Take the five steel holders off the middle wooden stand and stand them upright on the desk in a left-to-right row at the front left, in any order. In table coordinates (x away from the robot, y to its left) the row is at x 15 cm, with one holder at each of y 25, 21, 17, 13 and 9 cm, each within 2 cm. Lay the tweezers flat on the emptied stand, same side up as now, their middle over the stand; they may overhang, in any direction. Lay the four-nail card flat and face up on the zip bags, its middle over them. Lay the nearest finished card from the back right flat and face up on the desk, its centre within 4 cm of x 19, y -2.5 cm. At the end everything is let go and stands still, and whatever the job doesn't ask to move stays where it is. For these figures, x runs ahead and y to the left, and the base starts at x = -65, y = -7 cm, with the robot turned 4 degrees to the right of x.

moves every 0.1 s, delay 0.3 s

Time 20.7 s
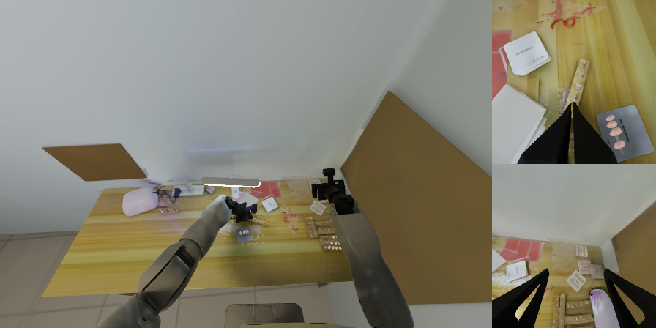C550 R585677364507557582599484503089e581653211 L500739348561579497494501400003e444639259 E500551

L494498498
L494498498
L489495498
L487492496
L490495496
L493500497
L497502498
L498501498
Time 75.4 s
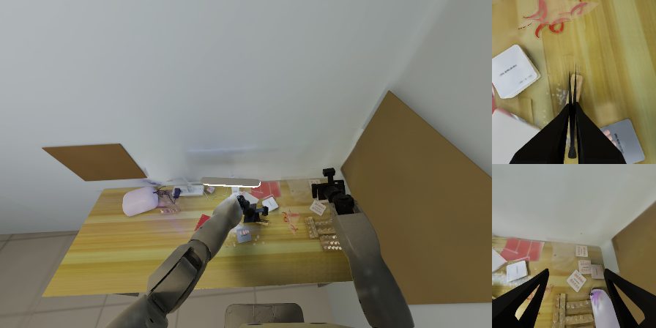C550 R585677364507557582599484503089e581653211 L509739344549587492485499401011e450640259 E500551

hold
L502499502
L501499502
hold
hold
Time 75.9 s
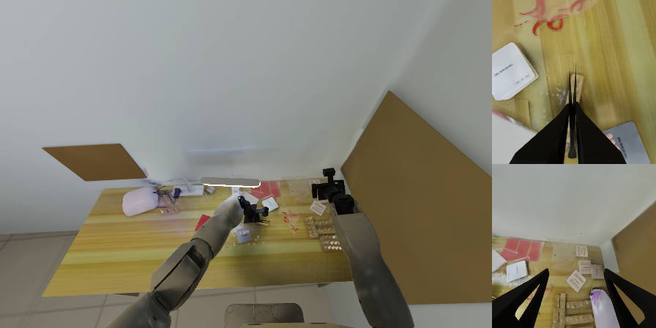C550 R585677364507557582599484503089e581653211 L509741344548587492485499401011e451639260 E500551

hold
hold
L500500500501500500520
L501500500500500500520
L500500499500500500518
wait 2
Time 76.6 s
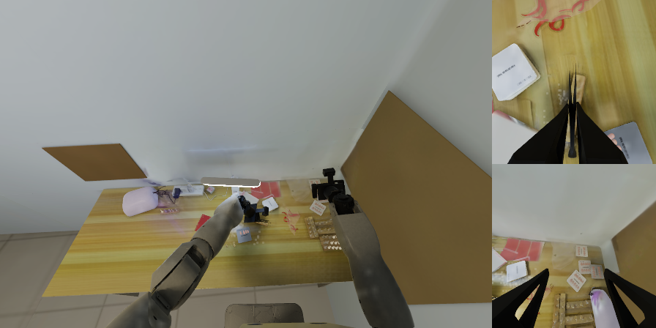C550 R585677364507557582599484503089e581653211 L510740345548587493485500401020e452639260 E500551

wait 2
L499490499
L497481498
L487485491501494500517
L473497482500488501517
L465509471499486502526
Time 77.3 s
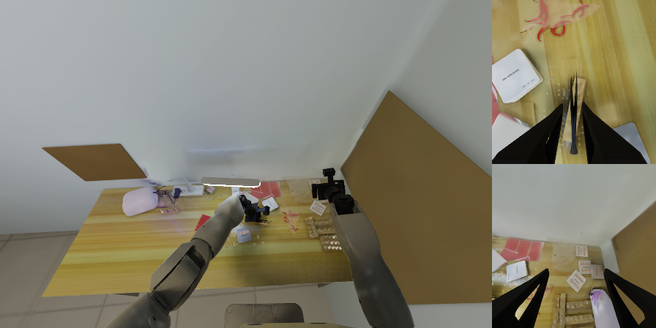C550 R585677364507557582599484503089e581653211 L511737345549587493484501401030e450640258 E500551

L466513468499487502517
L480509478499492500510
L485504484499493500517
L486501490501493500516
L487498491501493499510
